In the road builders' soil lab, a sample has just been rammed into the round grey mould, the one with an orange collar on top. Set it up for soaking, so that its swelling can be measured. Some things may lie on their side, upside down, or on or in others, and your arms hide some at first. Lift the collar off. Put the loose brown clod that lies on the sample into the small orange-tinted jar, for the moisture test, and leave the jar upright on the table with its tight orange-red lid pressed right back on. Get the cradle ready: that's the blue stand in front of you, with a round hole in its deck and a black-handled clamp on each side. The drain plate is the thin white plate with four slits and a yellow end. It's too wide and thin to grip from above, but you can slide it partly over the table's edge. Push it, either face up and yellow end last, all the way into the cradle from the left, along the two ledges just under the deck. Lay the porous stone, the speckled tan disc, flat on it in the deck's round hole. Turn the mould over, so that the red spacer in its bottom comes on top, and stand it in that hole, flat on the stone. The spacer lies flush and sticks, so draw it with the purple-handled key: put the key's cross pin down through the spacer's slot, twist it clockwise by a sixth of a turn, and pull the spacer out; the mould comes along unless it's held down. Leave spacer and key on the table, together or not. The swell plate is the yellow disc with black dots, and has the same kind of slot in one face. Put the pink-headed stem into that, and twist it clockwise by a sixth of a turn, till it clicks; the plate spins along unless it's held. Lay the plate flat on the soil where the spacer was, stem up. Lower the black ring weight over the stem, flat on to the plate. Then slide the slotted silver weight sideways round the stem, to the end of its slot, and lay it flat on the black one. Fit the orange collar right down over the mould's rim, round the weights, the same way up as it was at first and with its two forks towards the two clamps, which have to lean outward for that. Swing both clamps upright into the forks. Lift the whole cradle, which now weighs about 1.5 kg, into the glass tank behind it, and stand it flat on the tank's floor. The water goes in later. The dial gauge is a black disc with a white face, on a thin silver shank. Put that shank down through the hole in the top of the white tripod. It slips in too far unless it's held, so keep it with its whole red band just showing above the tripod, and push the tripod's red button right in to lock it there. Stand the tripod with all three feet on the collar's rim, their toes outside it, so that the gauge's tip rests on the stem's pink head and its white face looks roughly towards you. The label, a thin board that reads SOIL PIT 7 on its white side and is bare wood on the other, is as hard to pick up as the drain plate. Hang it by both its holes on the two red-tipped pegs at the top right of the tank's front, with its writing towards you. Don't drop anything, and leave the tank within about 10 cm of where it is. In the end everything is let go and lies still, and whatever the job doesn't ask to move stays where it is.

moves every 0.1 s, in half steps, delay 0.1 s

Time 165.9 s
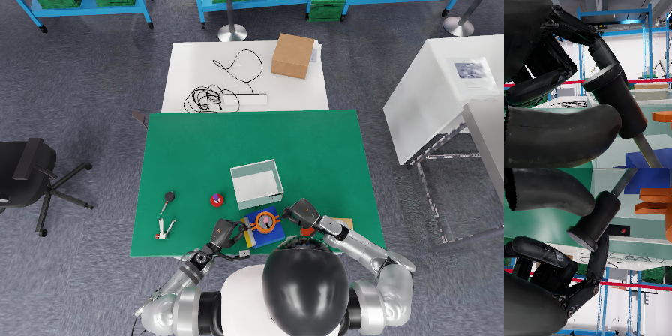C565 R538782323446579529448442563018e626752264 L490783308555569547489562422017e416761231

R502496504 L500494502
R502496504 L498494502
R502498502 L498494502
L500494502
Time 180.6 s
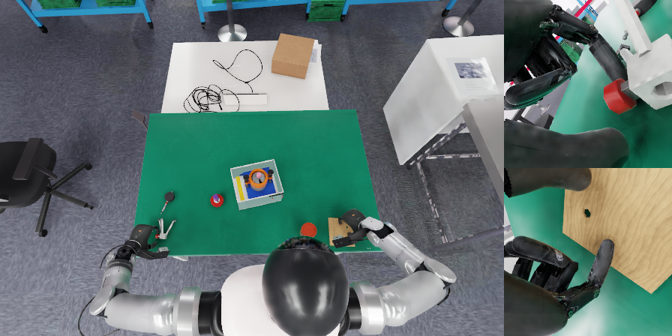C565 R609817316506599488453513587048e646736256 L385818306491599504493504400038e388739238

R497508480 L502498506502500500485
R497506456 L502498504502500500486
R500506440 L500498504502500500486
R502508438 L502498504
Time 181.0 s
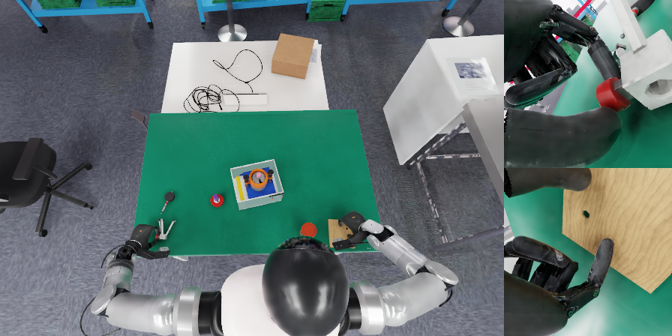C565 R609817312506599490453512588047e648735253 L386818307491600504493504400017e389740239

R502508438
R500506436 Le494492506
R500506436 Le492490506
R500506436
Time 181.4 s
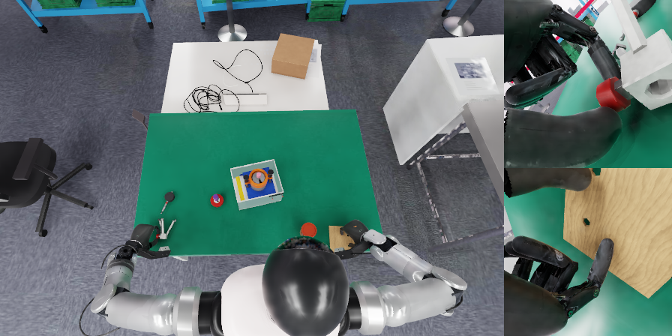C565 R609817302506599490453511588047e651732248 L386818307492600505494505400017e389740239

R500508440
R501506446
R500506462
R501506478
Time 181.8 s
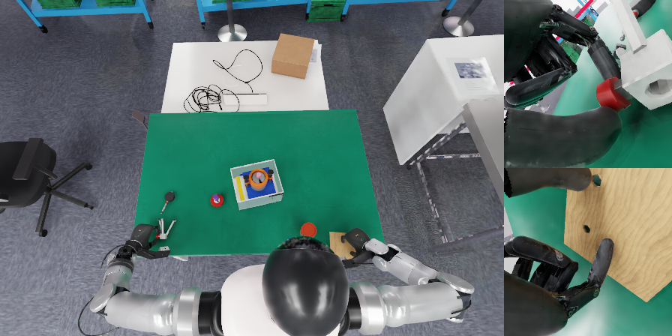C565 R609817294506599490453511588047e653729245 L386818307491600505493504400017e388739239

R499506486
R499506488
R499506488
R499506488
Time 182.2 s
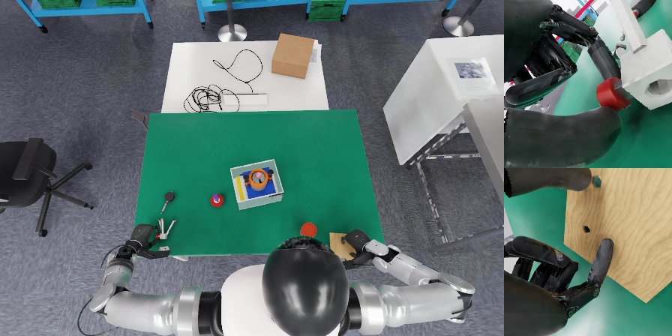C565 R609817293506599490453512588047e654728244 L386818307491600505493505400017e388738239

R499506488
R499506488
R499506488
R499506488
R499506488
R499506488
R499506488
R497482488 L500476500
R493456490496498500500 L500454500
R462432504502490504500 L518438497494494494490
R433422514506486508500 L540436493487488487490
R405424522507482512500 L578442493476480473490
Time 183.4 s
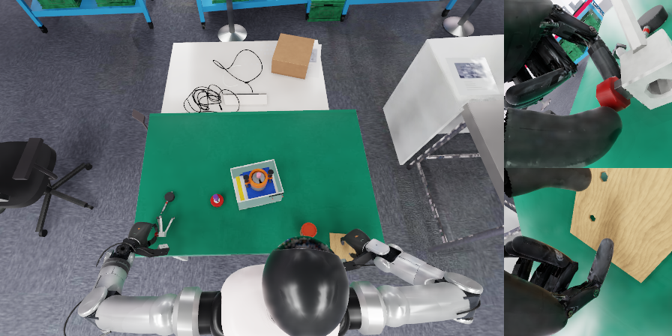C565 R604808291505599489449512585047e655724245 L389809308495600502498502400017e383731236

R397432525507480512500 L606450491466472464490
R384442528509480513500 L624458492465470460490
R378452528511478515500 L622464494465468460490
R372462528509476517500 L624472494465468458490
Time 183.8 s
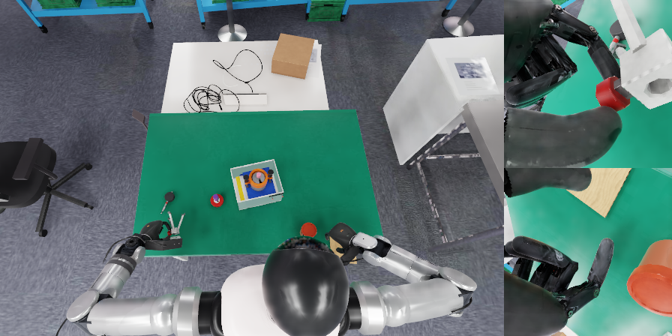C565 R584796295500600493437505577047e652729249 L410799306523595480518476405016e381726233

R371470526509476515500 L624476496467468458490
R370474528509478515500 L624480498467466458490
R371476526509478517500 L626484496465468458490
R379474526509478515500 L626490496465468458490
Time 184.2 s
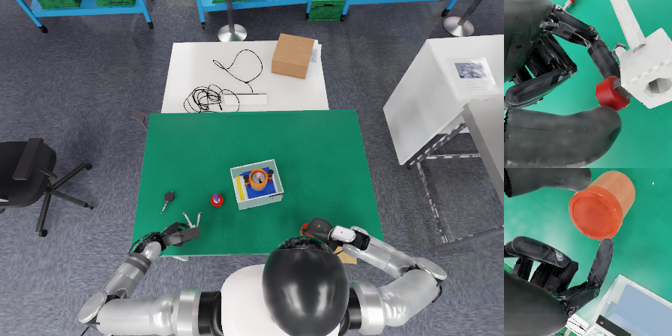C565 R559791300491600498425494566047e641741259 L434795305556576467529445422016e386735233

R389472521507480514500 L626492498467466458490
R417476517505484510500 L626494496467466458490
R441480512505490508500 L628496496465466456490
R470488508502496504500e477512510 L624498494465468458490
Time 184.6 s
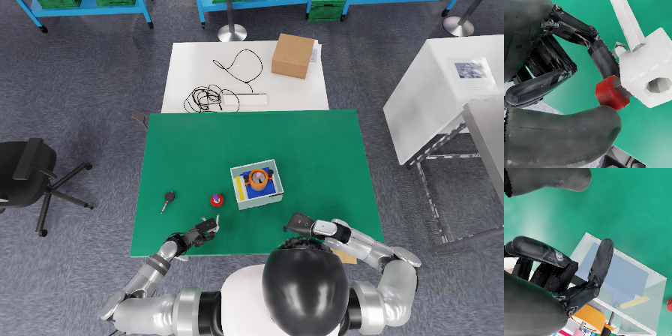C565 R540787304483599500418486556047e629748268 L460794305584546471526419447016e395747234

R488494503 L620498492468470462490
L626494494465470460490e556546528
L630492494465470458490
L622492494469470460490
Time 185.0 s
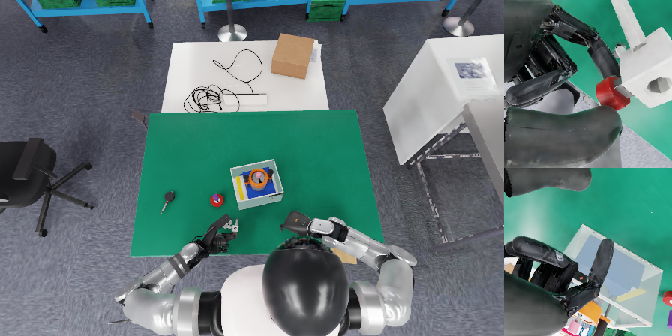C565 R538786304482598500417485554047e626750269 L484794304598513486510404475016e402753242

L614492491469470462490
L584492493476478471490e557528506
L560490496485484479490e531512518
L528494502494494492490
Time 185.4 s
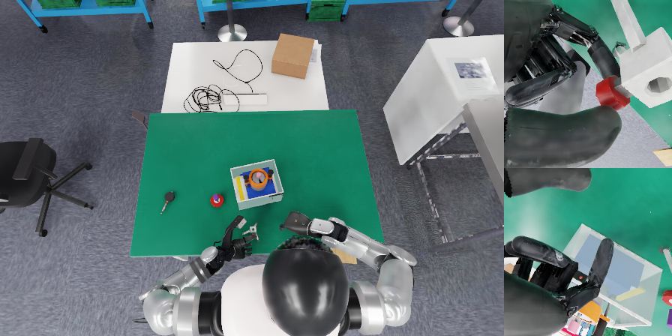C565 R538786304482598500418485554047e626750269 L503793303599489505489401495016e417761241

L512494499
hold
hold
hold
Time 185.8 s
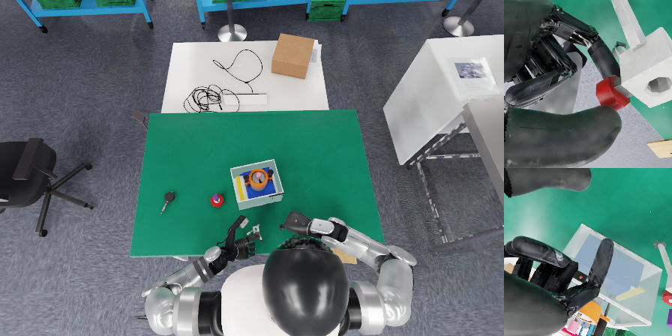C565 R538786304482598500418485554047e626750269 L506792303599487507488401497016e418762242

hold
L502510500
L502522502
L504530500500500498490
L504530498e499498516
L504526498e495496520
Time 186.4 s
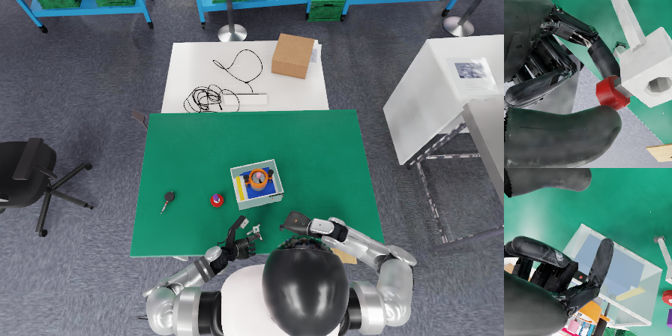C565 R538786304482598500418485554047e626750269 L506796303599486507486401496016e419762243

L500522502
L502514500500500498523
L504508500500500498523
L502504500500500500517e497496510
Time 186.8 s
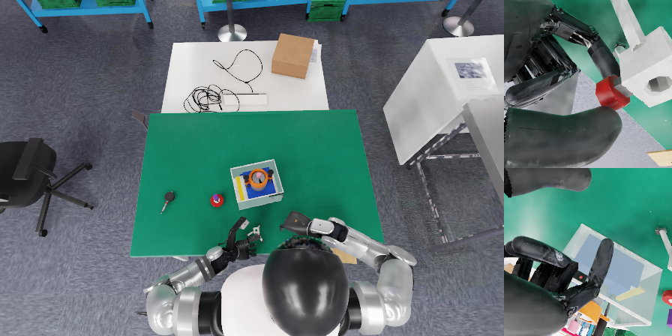C565 R538786304482598500418485554047e626750269 L506800303599486507486401496022e419762245

Le495496510
hold
hold
hold
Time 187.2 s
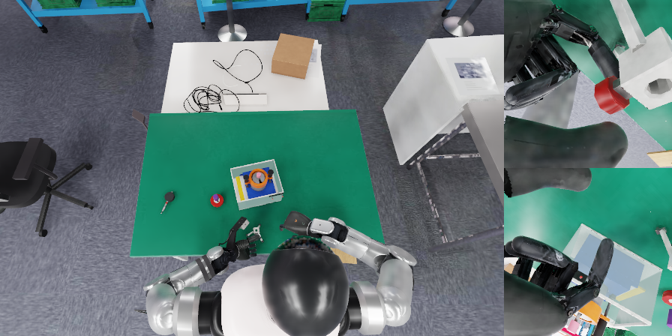C565 R538786304482598500418485554047e626750269 L507800303599486507486401496031e418761246

hold
L474504498
L448506495
L420490501517498517500
L410466506534498532500
L406460510543500539500
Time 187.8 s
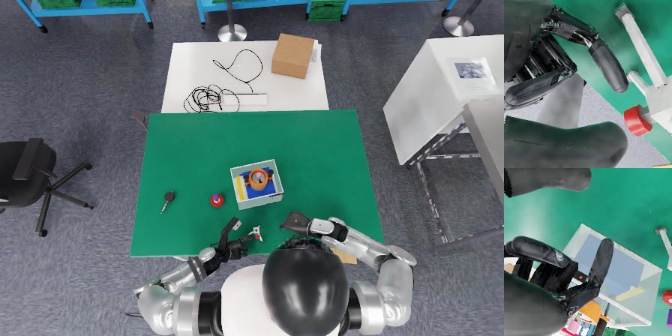C565 R538786304482598500418485554047e626750269 L495799303600493506494401487031e410757244

L409464512545500541500
L407474518547498543500
L405482520547498545500
L399496524545496547500
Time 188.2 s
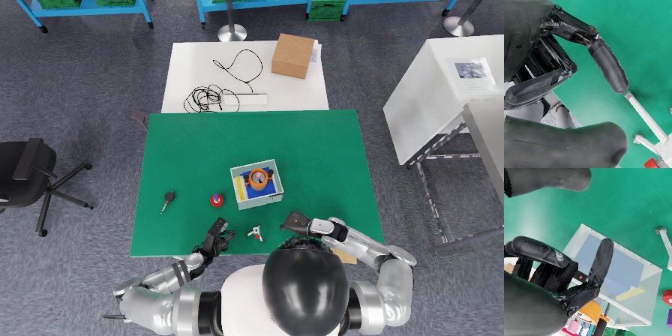C565 R538786304482598500418485554047e626750269 L476792307597521510524414455031e397749242

L396504531545494547500e476478467
L388516535539490550500e488490463
L380528536535486550500
L381532544529482548500
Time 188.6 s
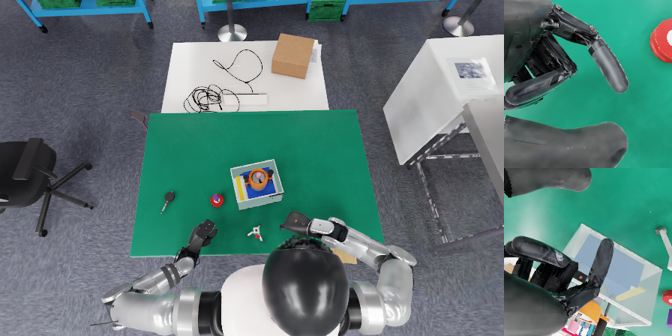C565 R538786304482598500418485554047e626750269 L454793314584548526552446434031e393744238

L383536548523480547500
L387540549513476541500
L387542551505474540500
L389538557497474540496
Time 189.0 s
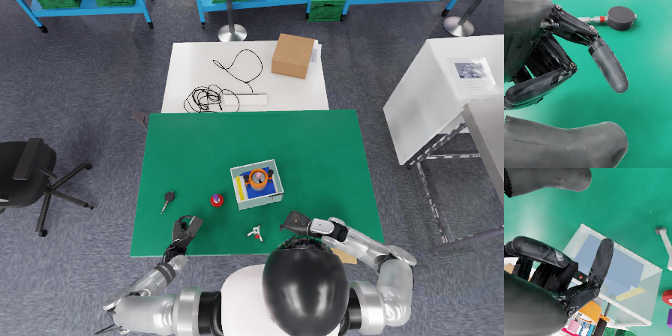C565 R538786304482598500418485554047e626750269 L430800324559568544574477437031e395747236

L392534561490474539500
L394530567478478535500e521516541
L396530569468478536500e525516550
L400520567462476532500
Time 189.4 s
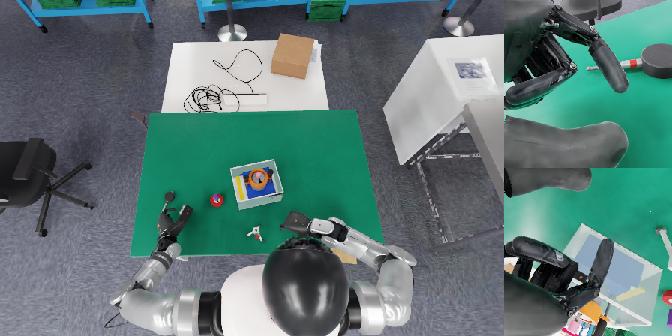C565 R538786304482598500418485554047e626750269 L407809335529586541588493452031e399750243

L416514566458482529500
L441504550469486520500
L464506530478488507500
L485502517490494503500
